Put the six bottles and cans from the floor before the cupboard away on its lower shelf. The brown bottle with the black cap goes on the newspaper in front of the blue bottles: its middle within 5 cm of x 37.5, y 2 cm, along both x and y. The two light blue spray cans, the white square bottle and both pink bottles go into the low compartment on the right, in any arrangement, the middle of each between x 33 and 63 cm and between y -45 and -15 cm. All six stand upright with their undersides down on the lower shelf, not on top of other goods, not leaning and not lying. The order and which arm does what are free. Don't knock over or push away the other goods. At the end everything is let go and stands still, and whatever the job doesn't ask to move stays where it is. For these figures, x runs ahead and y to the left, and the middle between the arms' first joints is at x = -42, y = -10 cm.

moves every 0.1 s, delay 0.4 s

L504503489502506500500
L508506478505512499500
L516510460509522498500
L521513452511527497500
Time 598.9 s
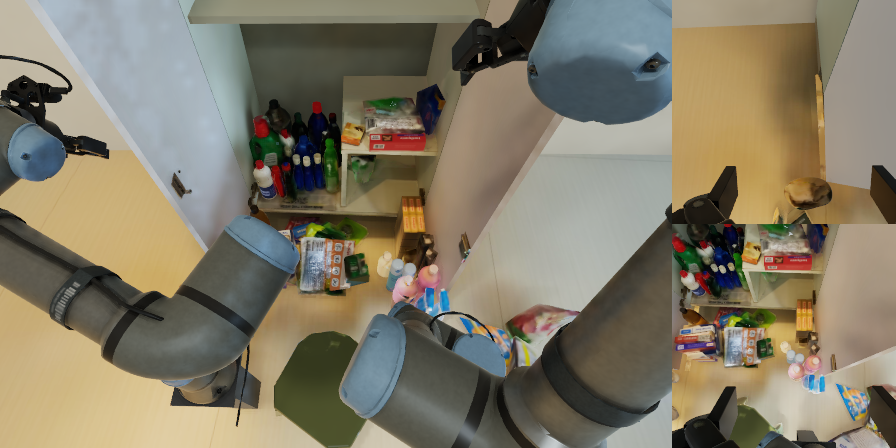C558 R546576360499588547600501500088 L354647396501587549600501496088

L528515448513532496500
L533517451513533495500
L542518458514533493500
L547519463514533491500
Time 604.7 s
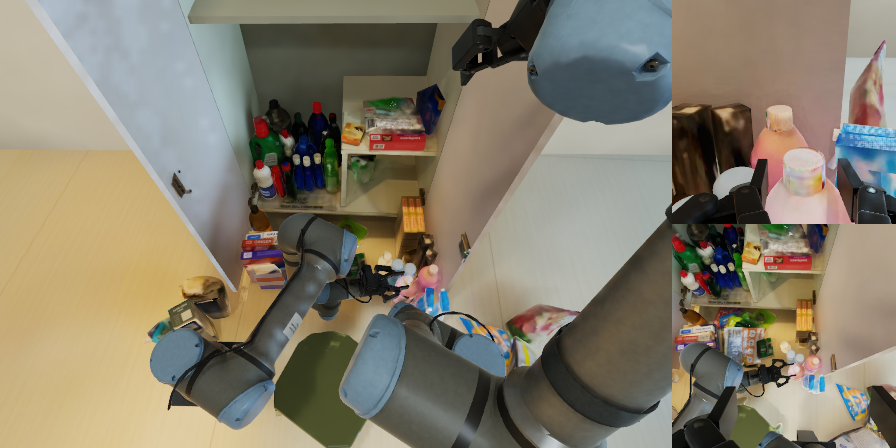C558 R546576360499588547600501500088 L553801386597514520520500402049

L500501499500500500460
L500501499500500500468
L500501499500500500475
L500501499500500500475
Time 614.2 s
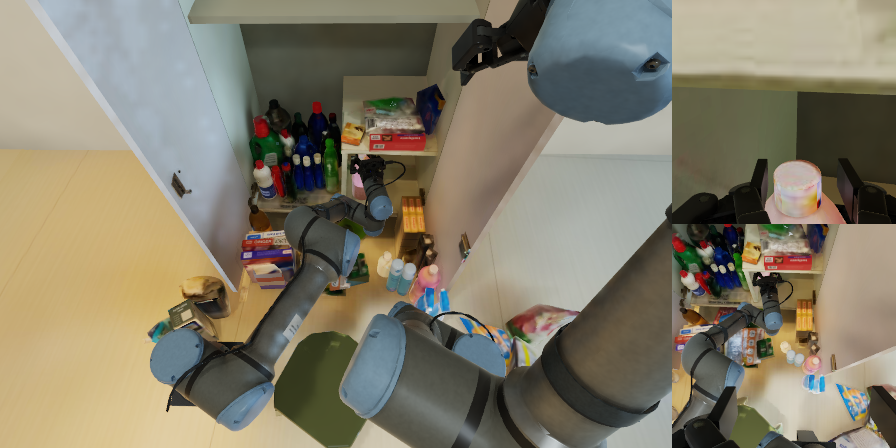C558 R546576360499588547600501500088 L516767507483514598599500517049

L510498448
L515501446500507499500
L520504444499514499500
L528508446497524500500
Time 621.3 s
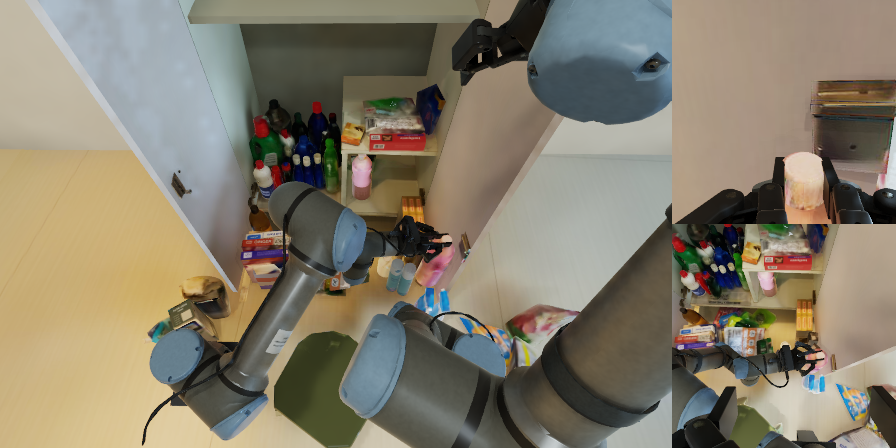C558 R546576360499588547600501500088 L575738393596521520520500402025

L435504528500483500490
L442508538500479500490
L446512544500476500490
L461519554500471500490
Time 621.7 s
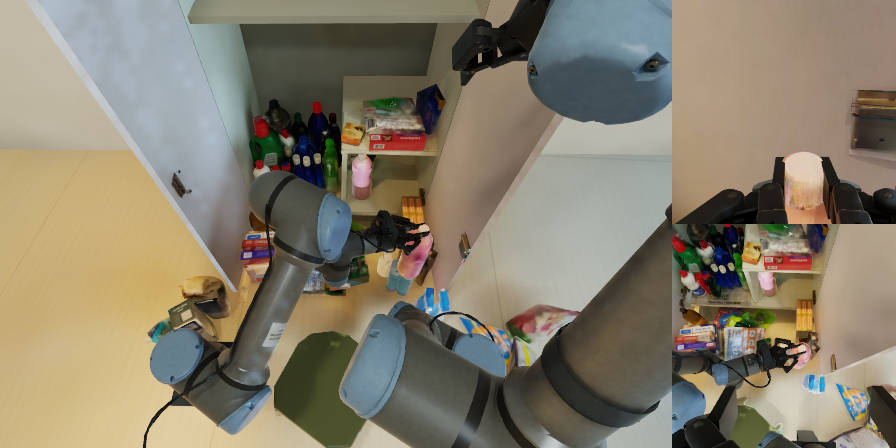C558 R546576360499588547600501500088 L553736401591521537537500407025

L470522559500469499490
L489525563501468499490
L497526563500469500490
L508526563500469500490
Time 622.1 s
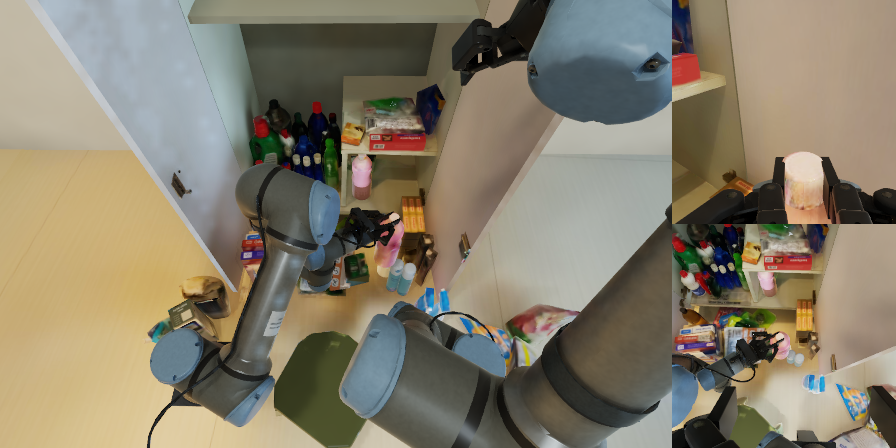C558 R546576360499588547600501500088 L535739414579521558559500419025

L510526563500469500490
L513526561501470500490
L512526560500471500490
L509522550500476499490
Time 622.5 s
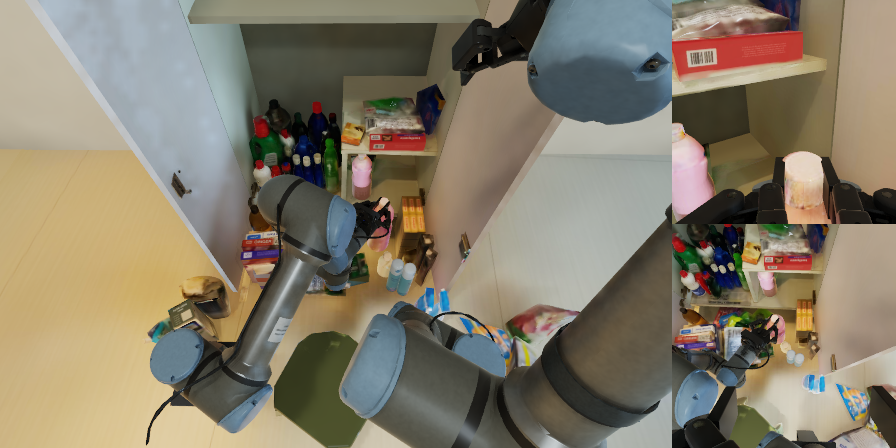C558 R546576360499588547600501500088 L531749437550521584586500449025

L507517540500480499490
L504509521501489500490
L503503509501495500490
hold
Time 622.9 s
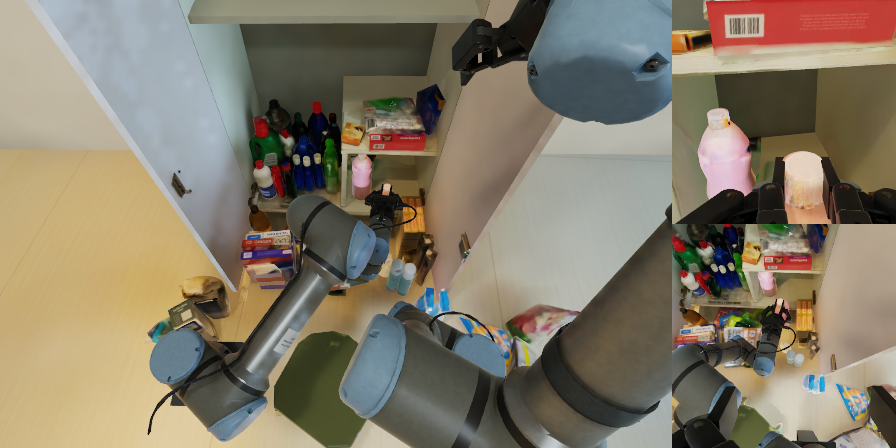C558 R546576360499588547600501500088 L536759462512521597599500488025

hold
hold
hold
hold
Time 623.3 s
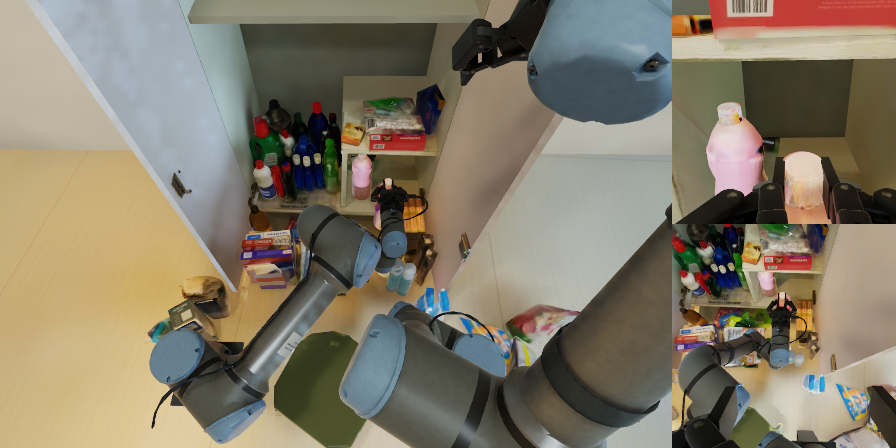C558 R546576360499588547600501500088 L537762467502521598600500498025

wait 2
L501501512
L503502524
L505504539
L505505545
L505505548
L505505548
L505504544
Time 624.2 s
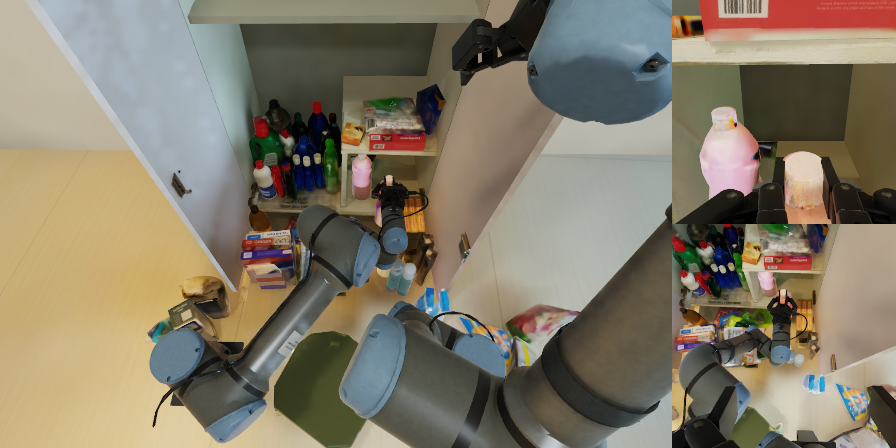C558 R546576360499588547600501500088 L539762474502520598600500498025

L504503542
L503503537
L502502536
L502503531
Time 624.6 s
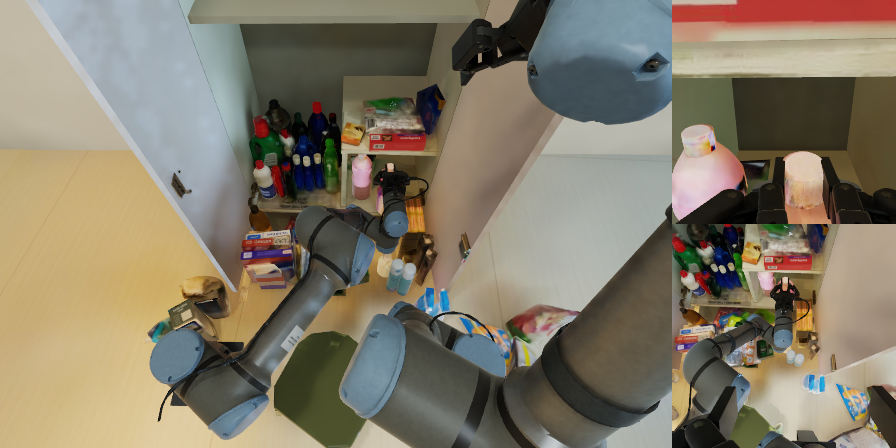C558 R546576360499588547600501500088 L541764491502520598600500498025

L502503529
L501505517
L500505508
L499506501
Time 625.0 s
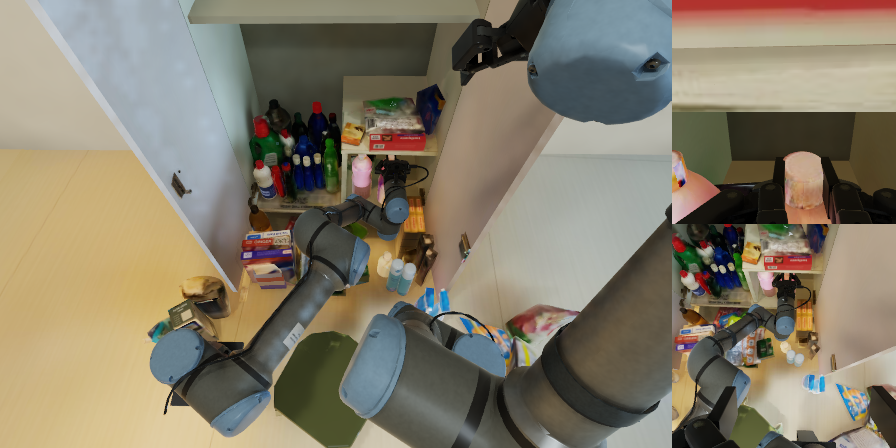C558 R546576360499588547600501500088 L543765503502520598600500498025

L499505501
L499503501
L499502501
hold
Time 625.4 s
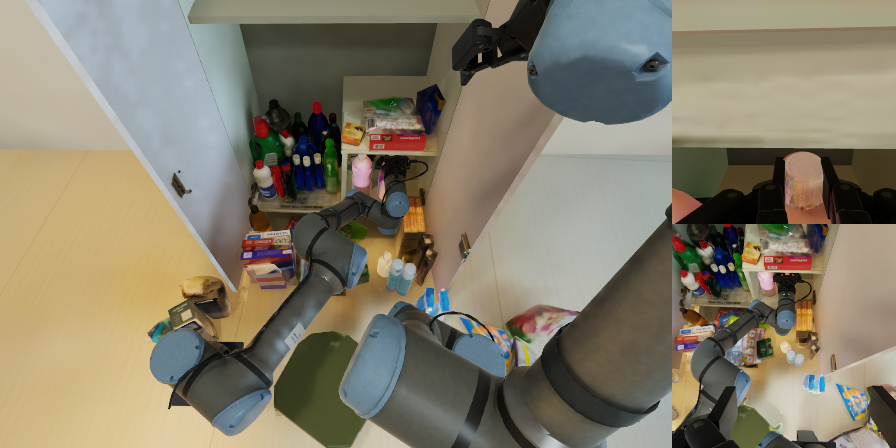C558 R546576360499588547600501500088 L544767508502520598600500498025

hold
hold
L499501501
L499502500
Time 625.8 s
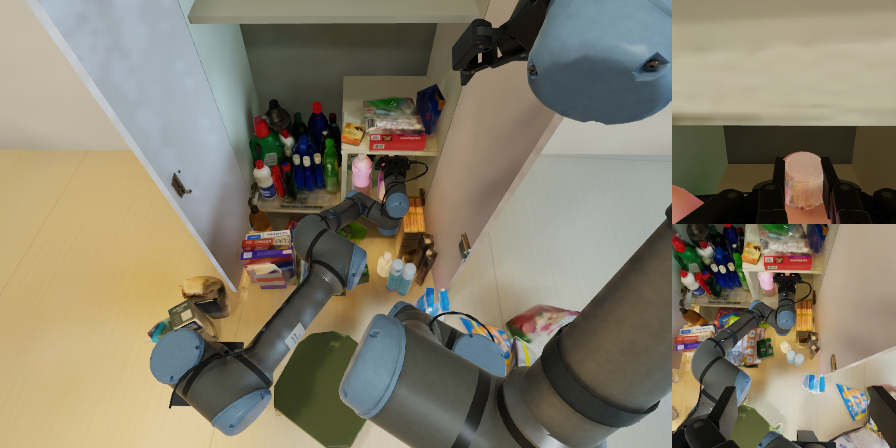C558 R546576360499588547600501500088 L544767508502520598600500498025

L499503500
L499504500
L500505500
L500500500
hold
L500500500
L500499501
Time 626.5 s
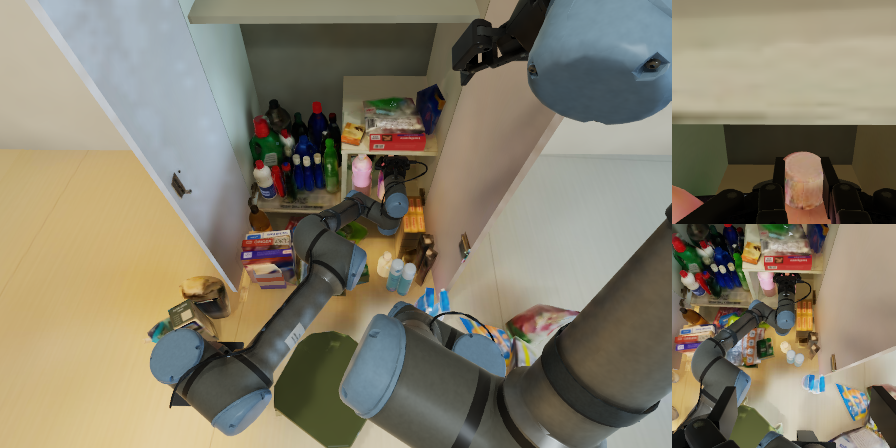C558 R546576360499588547600501500088 L543767508502520598600500498025

L500498501
L500498500
L500498500
L501498500501500500526
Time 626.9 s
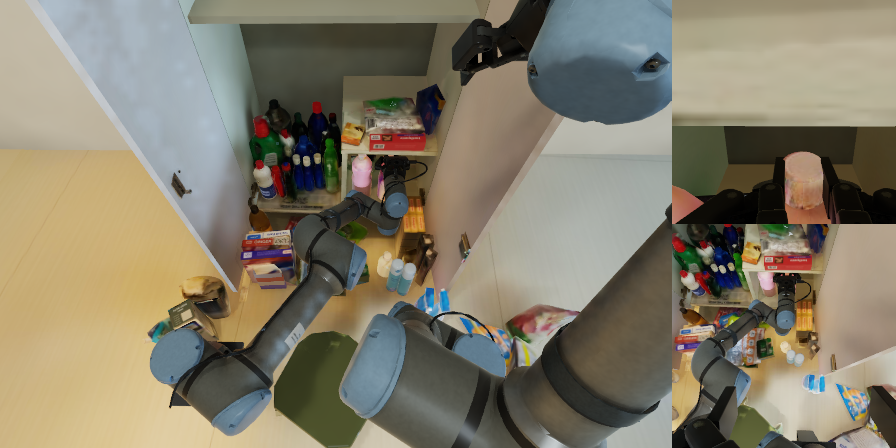C558 R546576360499588547600501500088 L543767508502520598600500498025

L501498500501500500526
L501498500501500500526
L500500499500500500518
L500499500500500500506
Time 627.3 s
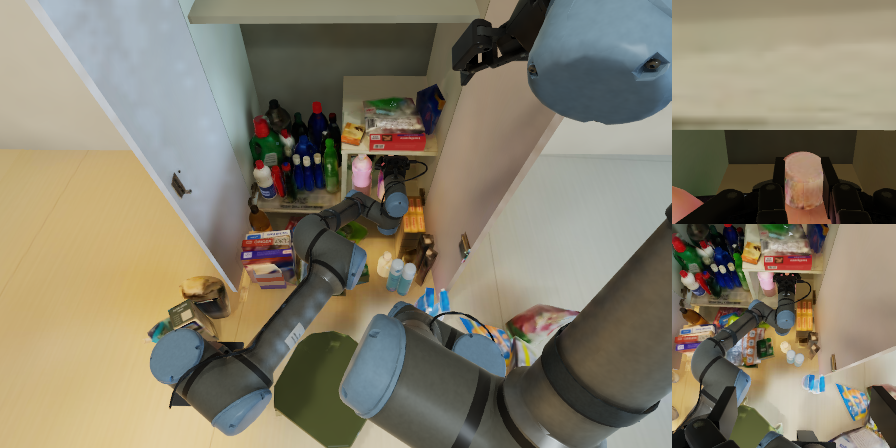C558 R546576360499588547600501500088 L543767508502520598600500498025

hold
hold
hold
hold
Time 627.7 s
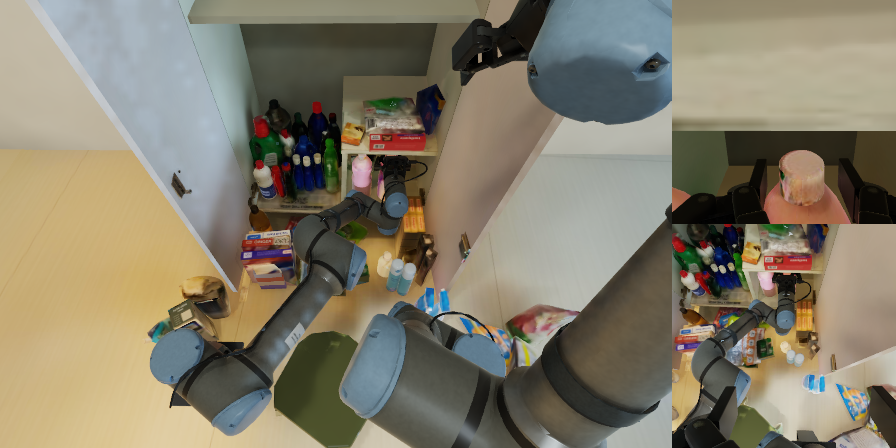C558 R546576360499588547600501500088 L543767508502520598600500498050

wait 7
L500500486
L500499472
L500499456
L500498451
L500499447
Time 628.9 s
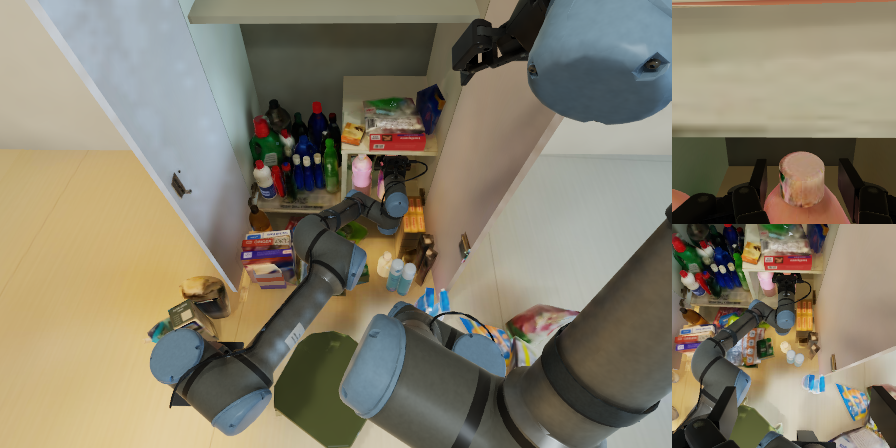C558 R546576360499588547600501500088 L543767507502520598600500498050

L500498447
L500502448498508500500
L499506448497516500500
L499511456496526501500
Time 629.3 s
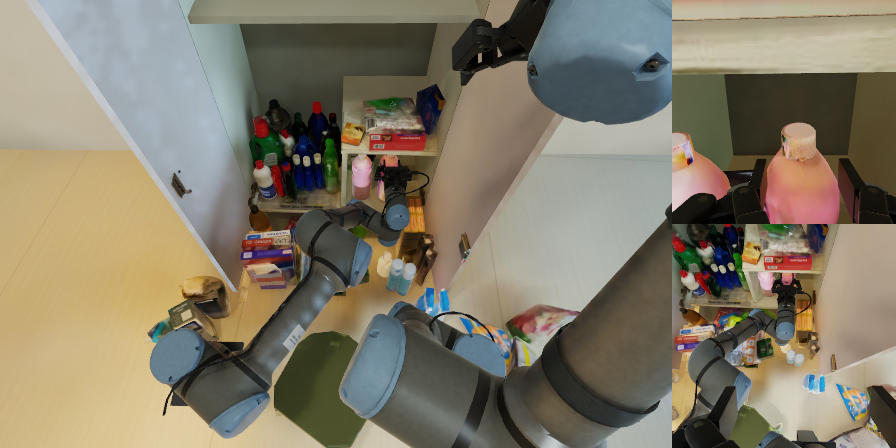C558 R546576360499588547600501500088 L543766490502520598600500498050

L497513465495530501500
L496516470495533502506
L496517469495533502506
L496518468496533503508
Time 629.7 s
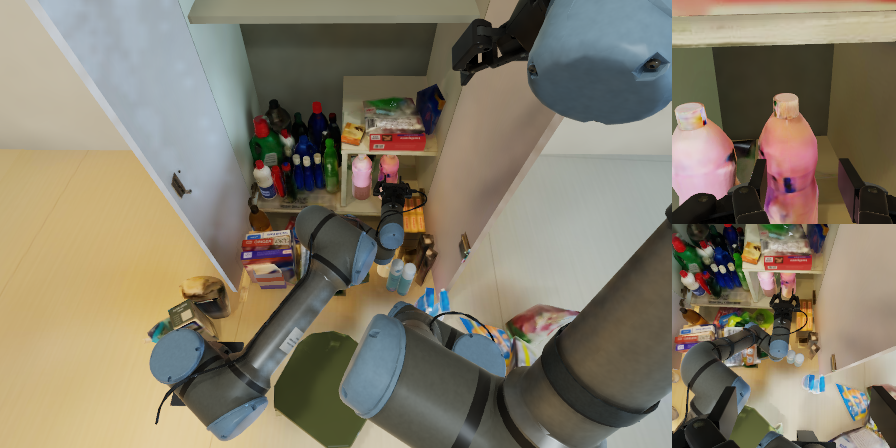C558 R546576360499588547600501500088 L543767474515522596599500485050

L496519467496533503500
L496520466496533504500
L496522465497533504500
L496523463497533504500
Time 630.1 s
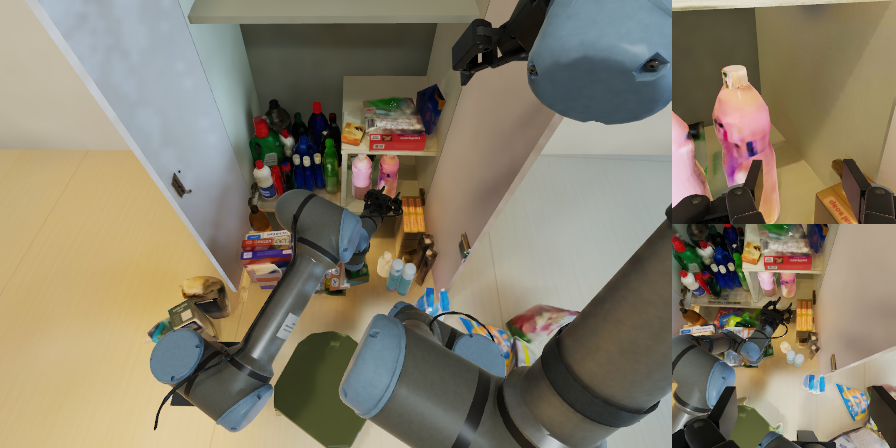C558 R546576360499588547600501500088 L541773461555529578582500443056

L495525461498533504500
L494529458498533505505
L494531457498533505505
L494532455499533504505
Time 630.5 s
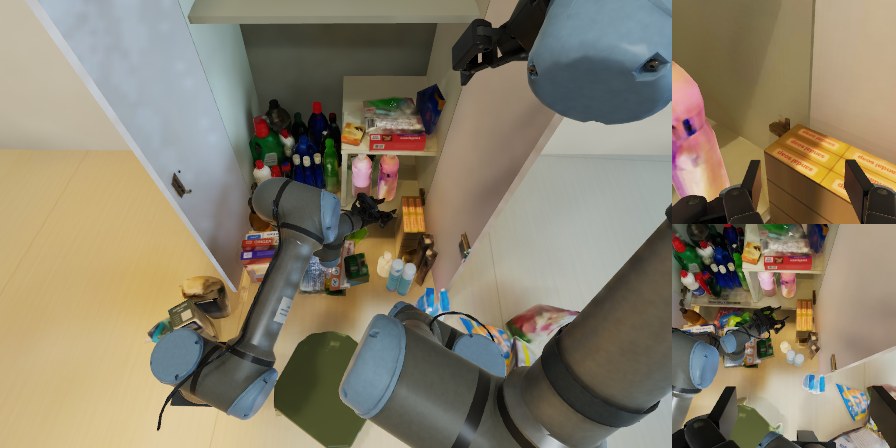C558 R546576360499588547600501500088 L540780449580535548551501414058

L495532455499533504500
L494534453500532503500
L494535452500531503500
L494531458501526502500
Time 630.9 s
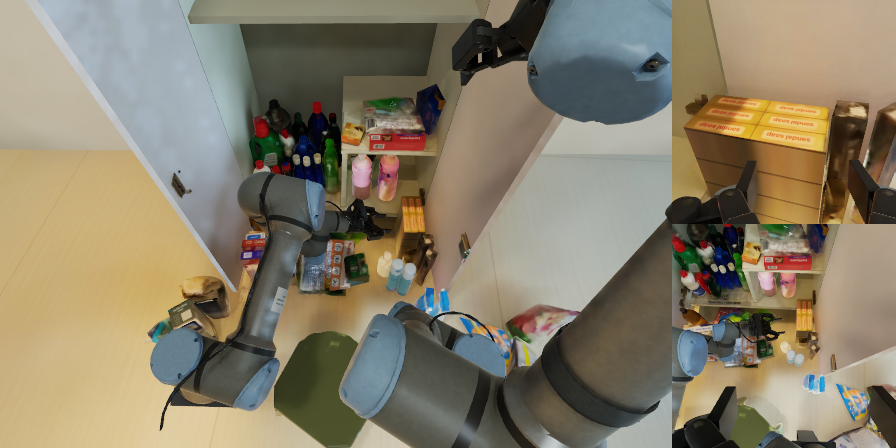C558 R546576360499588547600501500088 L538791433591541511512500401063

L496526465501521502500
L498515481501511501500
L499506492500505500500
hold
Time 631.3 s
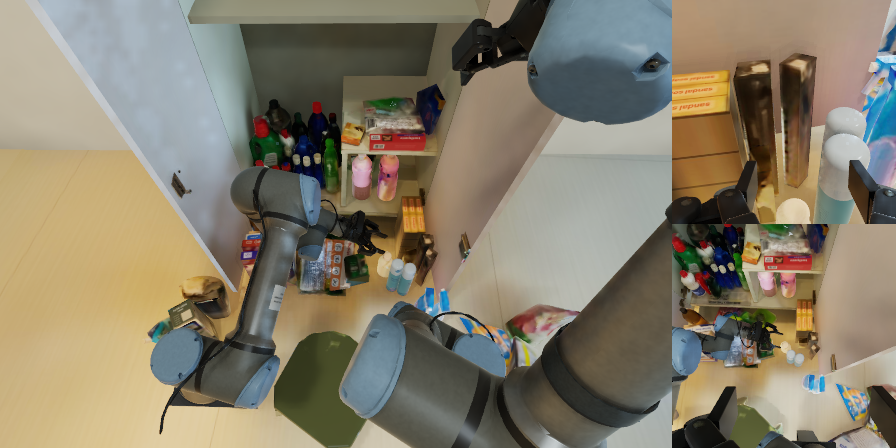C558 R546576360499588547600501500088 L536802418587544479477500403063

hold
hold
hold
L509508496
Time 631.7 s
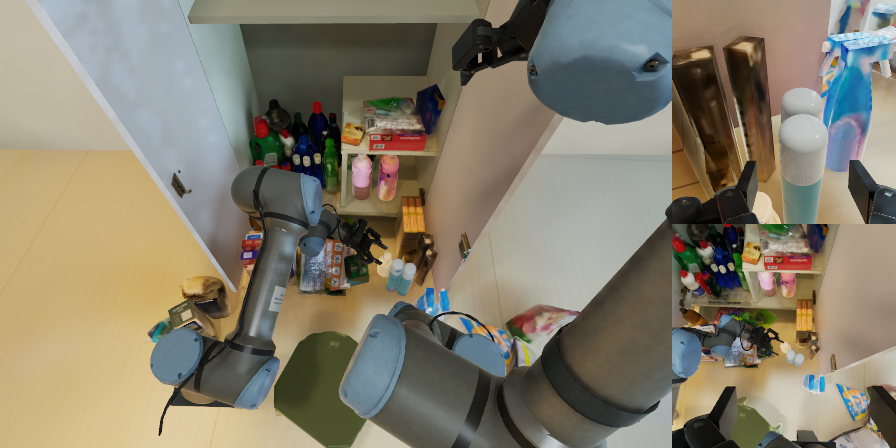C558 R546576360499588547600501500088 L535807412583545467463500407063

L519516492
L528522487
L529522486
L526516487
L522511489
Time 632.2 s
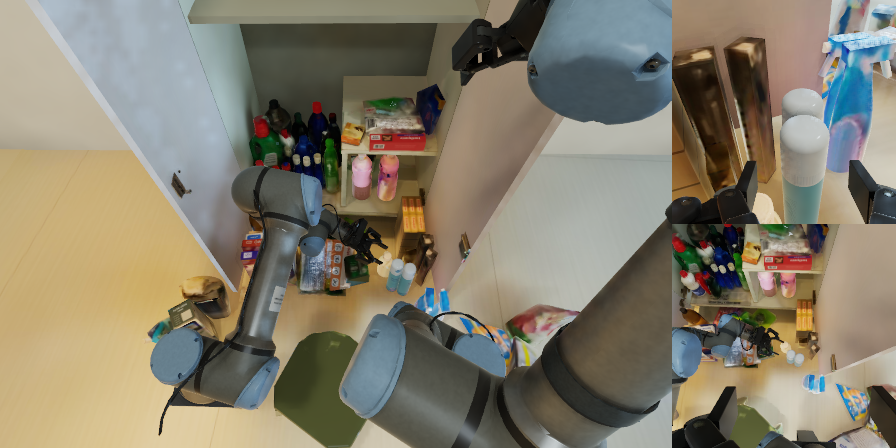C558 R546576360499588547600501500088 L538809411583545468463501407063

L514505492
L509503494
L503502496500500500460
L502502497500500500460
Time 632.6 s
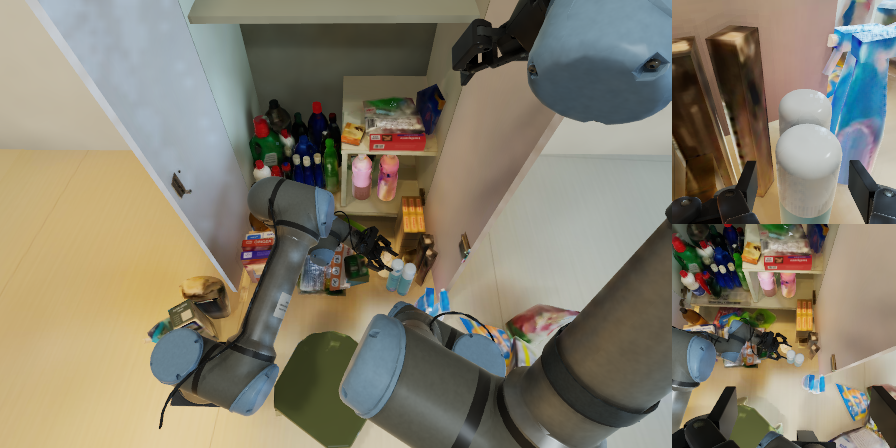C558 R546576360499588547600501500088 L547814407583545468463501407063

L500503498500500500460
L500503498499500501460
L500503498500500501460
L500503498499500501460
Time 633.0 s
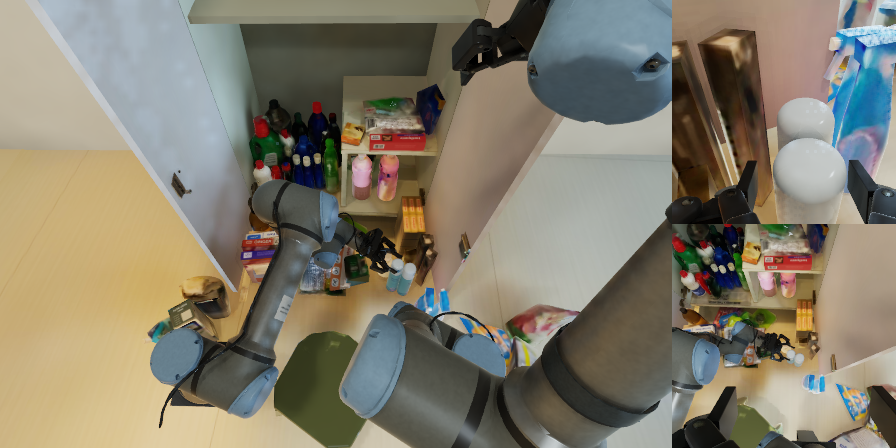C558 R546576360499588547600501500088 L549815406583545468464501407048

L500503497
L499503497
L499503497
L499503497
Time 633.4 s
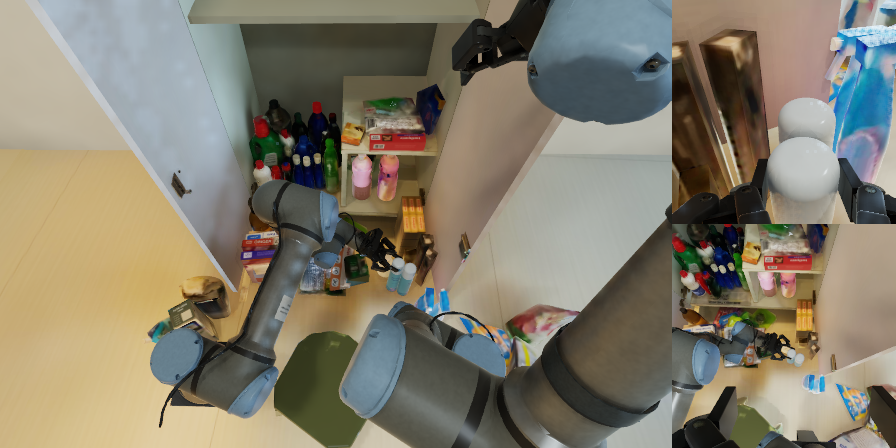C558 R546576360499588547600501500088 L549815406583545468464501407048

L499503498
L499503498
L499503497
L499503497
L499503497
L499503498
L499503498
L499503498
L496490495500498500490
L493476492500495500490
L485461486500488500490
L479456484500483500490
L470453487499477500490
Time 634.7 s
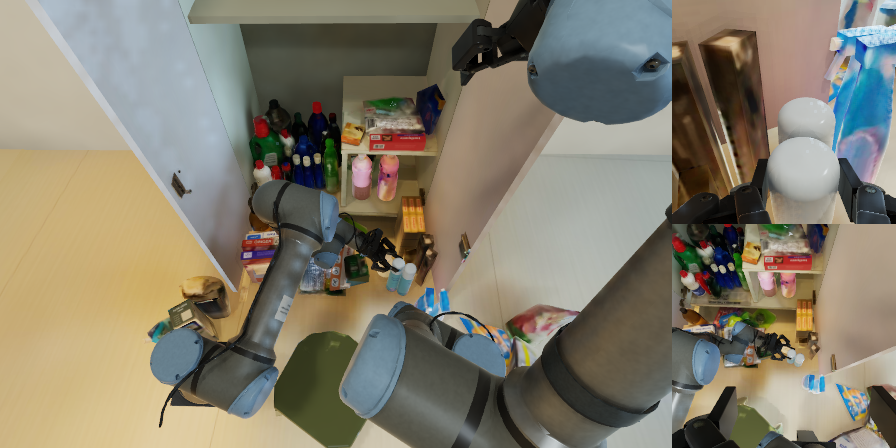C558 R546576360499588547600501500088 L549814406583545468464500407048

L466450495499475500490
L461450511499472500490
L458451522500471500490
L463457537500469500490
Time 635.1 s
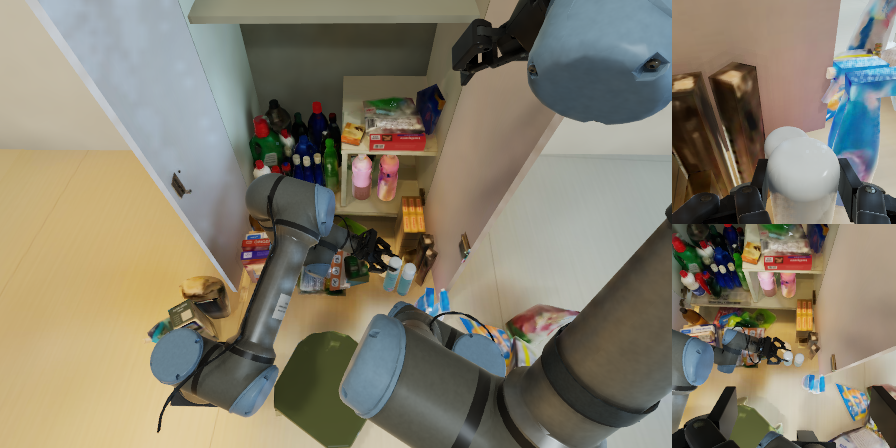C558 R546576360499588547600501500088 L543801401587545481479501402048

L470462543500468500490
L484472553500467500490
L492479558500467500490
L506489564500468500490
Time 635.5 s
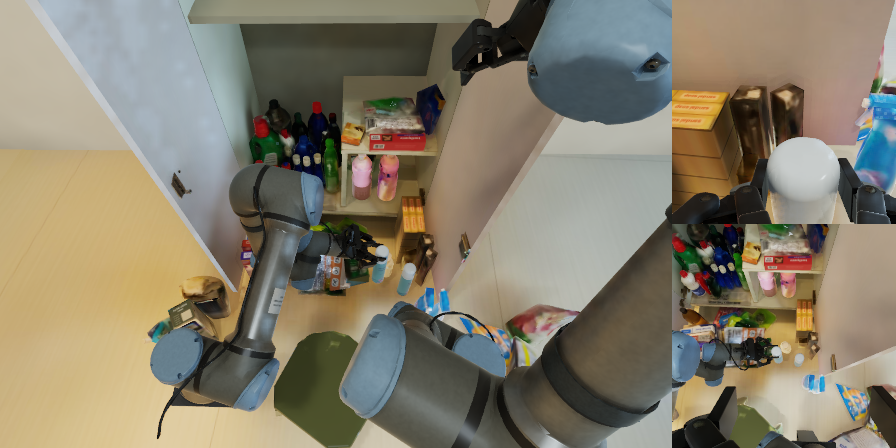C558 R546576360499588547600501500088 L530783406588545513514501401048

L512495568500469500490
L520502569500470499490
L522507567499472499490
L524509565499473500490
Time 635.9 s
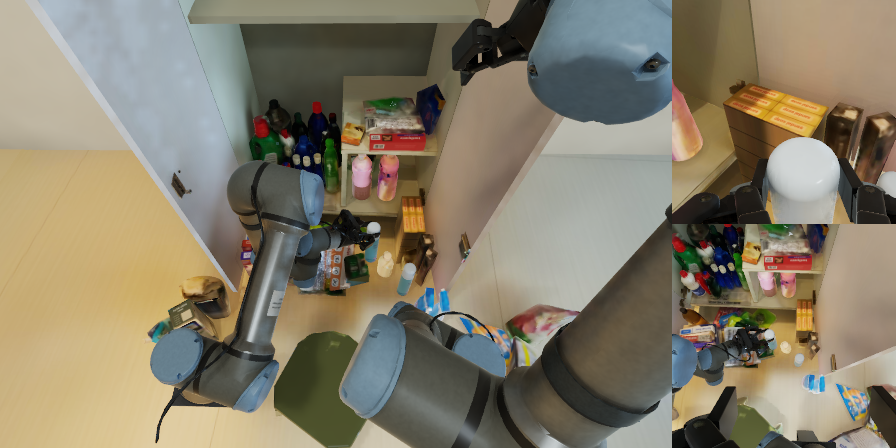C558 R546576360499588547600501500088 L524773429573545551557501418048

L523509564499474500490
L519509553500478500490
L515508542500482500490
L508506521500490501490
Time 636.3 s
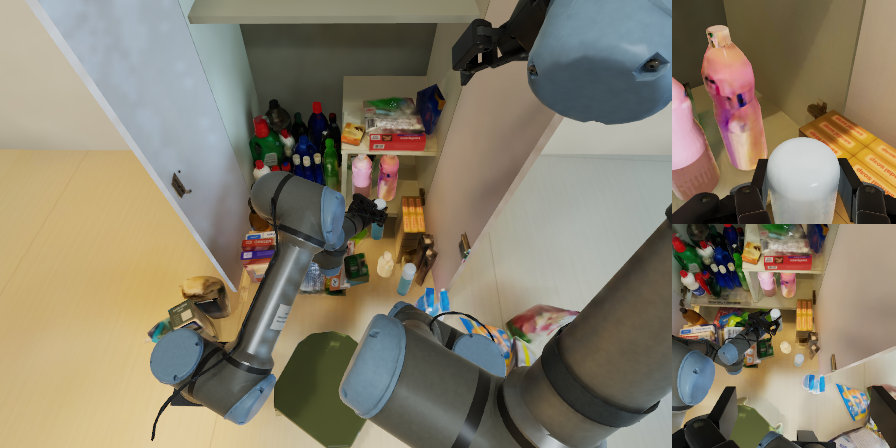C558 R546576360499588547600501500088 L531773451554544572580500440048

L504504508499496500490
L500503499
L501503499
hold
